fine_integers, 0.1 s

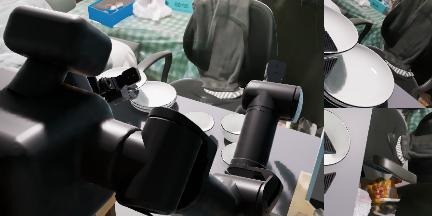R 684 -214 125, 66 29 -69, 29 -95 -12, 27. L 652 234 100, 86 9 -50, -35 -60 -72, 9. Camera -361 -437 883, 71 39 -58, 48 -88 0
68392,-21377,12547,-26779,-3345,-10979,2680,65169,23375,9984,-21310,9867,-11670,879

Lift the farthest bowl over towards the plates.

69374,-21120,11316,-26855,-3356,-10880,2575,65944,21676,10686,-21052,10128,-11860,0
